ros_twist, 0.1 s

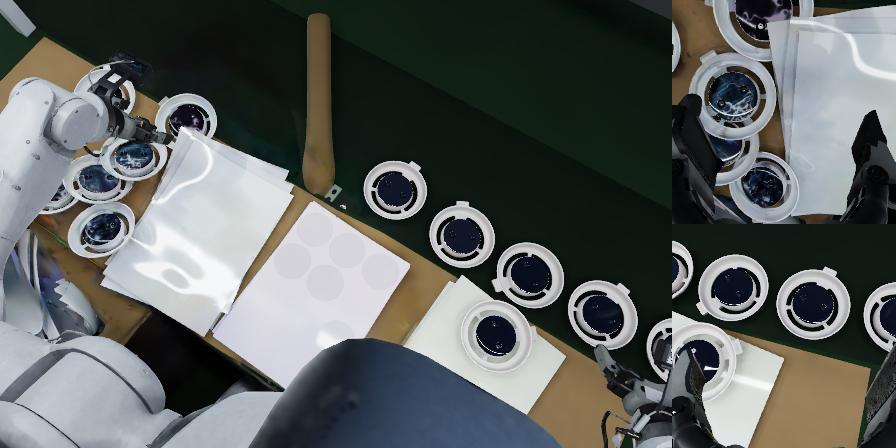R 456 -353 240, 78 20 -59, 25 -97 -1, 121. L 363 621 218, 44 8 -89, 8 -100 -5, 98. Camera 163 51 1064, 26 16 -95, 53 -85 0

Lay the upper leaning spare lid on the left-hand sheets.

right_twist: {linear: {x: 0.000, y: 0.000, z: 0.000}, angular: {x: 0.00, y: 0.00, z: 0.00}}
right_gripper: {position: 0.121}
left_twist: {linear: {x: -0.002, y: 0.041, z: -0.049}, angular: {x: 0.02, y: 0.16, z: 0.14}}
left_gripper: {position: 0.097}
